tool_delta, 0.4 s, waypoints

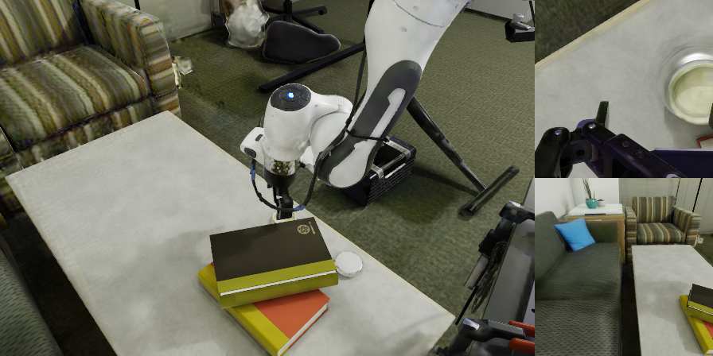R 21 676 687, -5 97 23, 23 23 -94, 89. Camera 756, 0 66 76, 100 0 0

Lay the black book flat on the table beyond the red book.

R512540491501503515500
